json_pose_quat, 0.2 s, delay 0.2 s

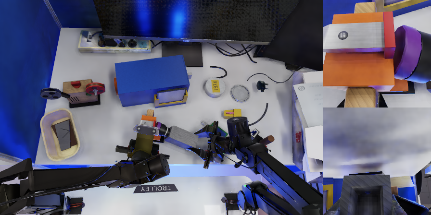R 195 -134 45, 22 77 -60, -95 32 5, 46. L 202 27 57, 73 -10 -68, -19 -98 -6, 25. Camera 7 -2 856, 37 -3 -93, -2 -100 3
{"right": {"position": [0.195, -0.134, 0.045], "rotation": [0.347, -0.513, 0.734, 0.279], "gripper": 0.046}, "left": {"position": [0.202, 0.027, 0.057], "rotation": [0.010, 0.910, -0.101, 0.403], "gripper": 0.025}}

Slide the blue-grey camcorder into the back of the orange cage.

{"right": {"position": [0.201, -0.111, 0.060], "rotation": [0.376, -0.529, 0.703, 0.291], "gripper": 0.001}, "left": {"position": [0.190, 0.006, 0.057], "rotation": [0.050, 0.914, -0.126, 0.382], "gripper": 0.000}}
